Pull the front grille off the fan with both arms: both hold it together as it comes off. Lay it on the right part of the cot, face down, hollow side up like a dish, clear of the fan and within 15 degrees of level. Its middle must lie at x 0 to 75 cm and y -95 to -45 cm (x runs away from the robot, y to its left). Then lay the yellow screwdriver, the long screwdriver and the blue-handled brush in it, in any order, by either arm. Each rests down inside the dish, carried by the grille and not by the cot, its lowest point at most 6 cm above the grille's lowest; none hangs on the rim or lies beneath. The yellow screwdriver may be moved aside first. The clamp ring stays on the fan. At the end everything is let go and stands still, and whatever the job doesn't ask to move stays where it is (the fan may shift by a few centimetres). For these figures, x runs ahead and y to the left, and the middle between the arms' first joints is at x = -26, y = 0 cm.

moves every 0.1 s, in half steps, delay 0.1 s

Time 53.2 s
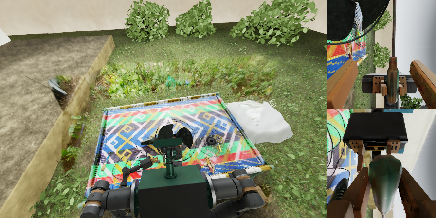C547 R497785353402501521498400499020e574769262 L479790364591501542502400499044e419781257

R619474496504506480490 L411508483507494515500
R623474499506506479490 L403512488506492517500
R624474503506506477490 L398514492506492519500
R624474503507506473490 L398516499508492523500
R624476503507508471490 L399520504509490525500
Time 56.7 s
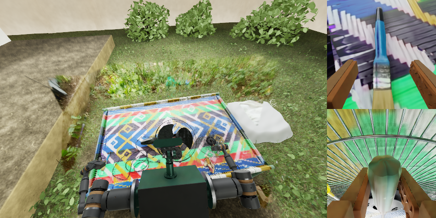C547 R644850417498594534401501490020e640774315 L326841379511577563599499484045e361767271

hold
hold
hold
hold
R500500500500500500519 L503516514500498502500
R500500500500500500519 L505532529
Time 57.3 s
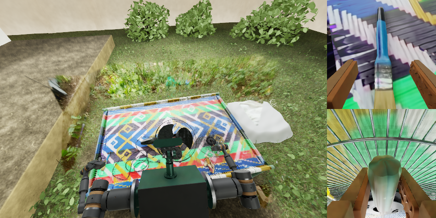C547 R644851417498594534401501490023e641774315 L325842380510577563599501484045e361767274

R501476492500500500515 L508542541500496500500
R502452482 L507544547500494500500
R502428476 L510540543
R503416466 L508534537
R500416462 L505524527
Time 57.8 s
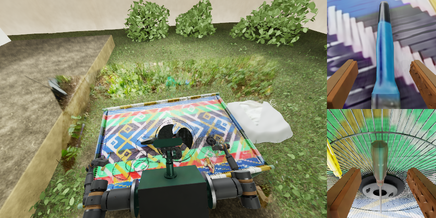C547 R644836412497594534401501489038e644773310 L327853390508577563599501487045e363767285

R496422459 L504516521
R494434461 L503506512
R494444463 L502500504
R496470478
R499494494
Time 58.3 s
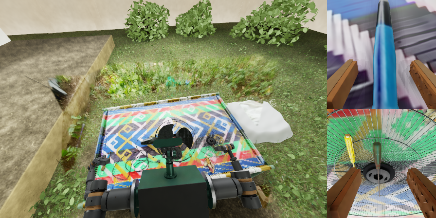C547 R642821403497594534401501489038e648773304 L328855392508577563599500487045e364767290

hold
hold
hold
L500504500500498500460
L500508500500500500460
L500504500500500500464
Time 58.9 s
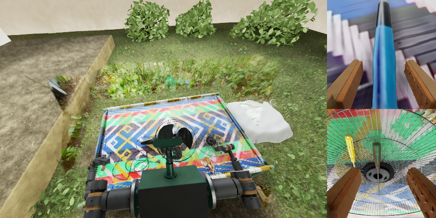C547 R642821403497594534401501489038e648773303 L328856393508577564599500488030e364767291

L500500500500500500476
L500500500500500500480
L500500500500500500480
L500500500500500500480
R483492488500500502520 L501474494
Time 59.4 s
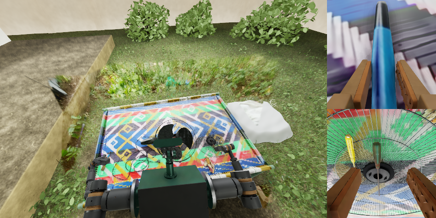C547 R642821403497594534401501489038e648773302 L328856393508577564599501488021e364767289

R468484475500500504520 L503448486
R453476465503500508511 L512426479502500496490
R446474458505502511500 L521410474503498492490
R435470449505504515500 L545404474503498486490
R428464442506504521500 L567404475506498483490
